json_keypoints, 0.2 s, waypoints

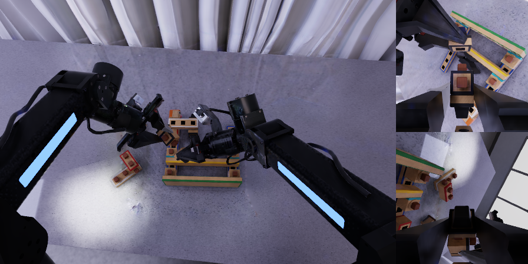R 337 43 178, -6 88 -48, -39 42 82, 31. L 385 93 186, -1 -66 -75, -48 66 -58, 31. Camera 150 -6 709, 42 3 -91, 2 -100 -2
{"right": {"points": [343.4, -62.5, 235.6, 346.6, 32.1, 157.6, 326.5, 53.4, 199.2]}, "left": {"points": [386.3, 173.0, 276.1, 372.3, 110.1, 171.7, 397.0, 76.4, 201.1]}}

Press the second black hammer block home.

{"right": {"points": [346.5, -61.8, 239.6, 350.7, 35.8, 167.3, 334.8, 51.5, 197.3]}, "left": {"points": [381.5, 167.7, 281.3, 371.7, 99.4, 181.4, 389.9, 75.0, 203.4]}}
